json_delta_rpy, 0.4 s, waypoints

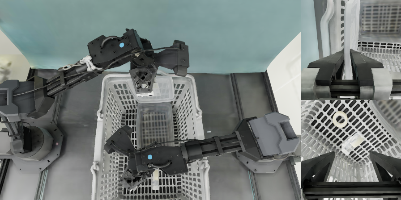R -97 17 173, 0 0 -100, 73 -68 1, 55. L 158 7 320, 17 -15 -97, -99 -3 -16, 4. Camera -142 8 840, 40 -2 -92, 0 -100 2

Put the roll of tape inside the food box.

{"right": {"position": {"x": -11.6, "y": 15.4, "z": -14.9}, "rotation": {"roll": -0.3, "pitch": 0.0, "yaw": -27.3}, "grip": 0.94}, "left": {"grip": 0.00}}
